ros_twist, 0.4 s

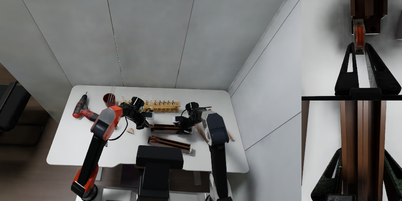R 383 -141 29, -2 50 -86, 100 4 0, 42. L 387 49 45, 2 -56 -83, -100 -3 0, 13. Camera -92 4 1042, 56 3 -83, 8 -100 1

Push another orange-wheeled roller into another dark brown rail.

right_twist: {linear: {x: 0.000, y: 0.000, z: 0.000}, angular: {x: 0.00, y: 0.00, z: 0.00}}
right_gripper: {position: 0.000}
left_twist: {linear: {x: 0.000, y: -0.038, z: 0.000}, angular: {x: 0.00, y: 0.00, z: 0.00}}
left_gripper: {position: 0.000}
